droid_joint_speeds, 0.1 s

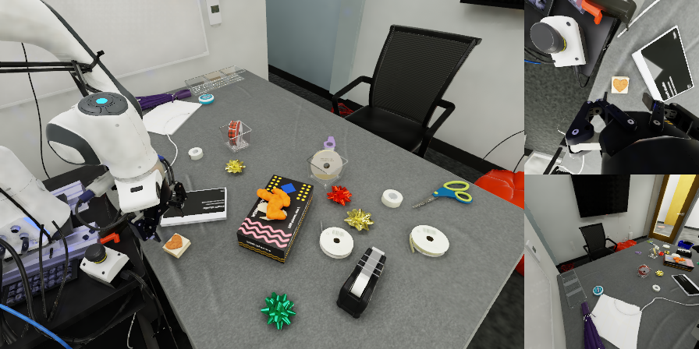R joints -11 5 -31 -160 13 164 9, 272 -258 89, 0 1 -100, 91 42 0, 80. Camera 258 -721 611, 40 61 -68, 81 -59 -5

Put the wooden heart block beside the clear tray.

[-0.03, -0.02, 0.02, -0.02, -0.05, 0.00, 0.04, 0.08]
